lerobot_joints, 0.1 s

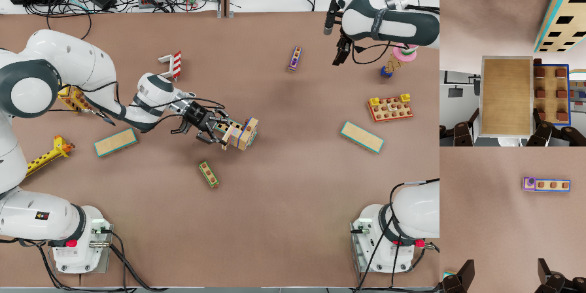R joints -7 12 20 -115 -4 127 -57, 576 -395 202, 0 0 -100, 95 -30 0, 82. L joints -8 35 -31 -122 -78 122 -30, 297 1 121, -47 -84 -27, 87 -49 0, 64. Camera -89 23 1038, 35 1 -94, 0 -100 -1
{"right_j1.pos": -7.0, "right_j2.pos": 11.9, "right_j3.pos": 20.0, "right_j4.pos": -114.7, "right_j5.pos": -3.9, "right_j6.pos": 126.7, "right_j7.pos": -56.6, "right_grip.pos": 92, "left_j1.pos": -8.4, "left_j2.pos": 35.5, "left_j3.pos": -31.2, "left_j4.pos": -122.4, "left_j5.pos": -77.8, "left_j6.pos": 122.0, "left_j7.pos": -29.9, "left_grip.pos": 71}

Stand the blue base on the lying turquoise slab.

{"right_j1.pos": -7.0, "right_j2.pos": 11.9, "right_j3.pos": 20.0, "right_j4.pos": -114.7, "right_j5.pos": -3.9, "right_j6.pos": 126.7, "right_j7.pos": -56.6, "right_grip.pos": 91, "left_j1.pos": -9.3, "left_j2.pos": 38.6, "left_j3.pos": -30.7, "left_j4.pos": -119.5, "left_j5.pos": -77.5, "left_j6.pos": 122.2, "left_j7.pos": -30.3, "left_grip.pos": 26}
